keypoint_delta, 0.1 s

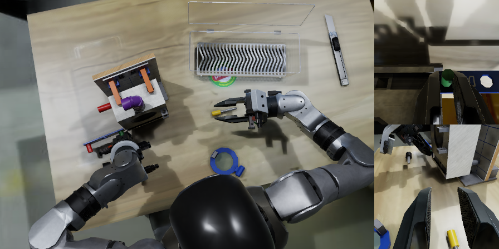R 75 837 171, -99 14 -6, -6 1 100, 25. L -157 890 120, -21 83 52, -93 0 -38, 10. Camera 931, 0 99 17, 100 0 0

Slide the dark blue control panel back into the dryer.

R500500500500500505500500496 L504500502510500503491500495
